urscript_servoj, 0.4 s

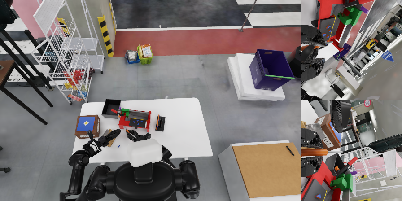R joints 5 -13 37 -116 -20 17 6, 407 135 175, 66 75 -11, 70 -66 -28, 16. L joints 27 36 24 -123 74 42 -32, 394 197 234, 61 -78 -9, -54 -50 67, 25. Camera -113 -26 1424, 55 -2 -84, -4 -100 0
servoj([0.0927, -0.2291, 0.6407, -2.0242, -0.3540, 0.3003, 0.1011]) # right
rq_move(212) # right
servoj([0.4647, 0.6267, 0.4188, -2.1548, 1.2995, 0.7281, -0.5591]) # left
rq_move(187) # left

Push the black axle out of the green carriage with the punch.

servoj([0.0542, 0.0079, 0.7254, -1.8783, -0.6637, 0.2877, -0.4496]) # right
rq_move(255) # right
servoj([0.6490, 0.5639, 0.6060, -2.3888, 1.2164, 0.7084, -0.3441]) # left
rq_move(183) # left
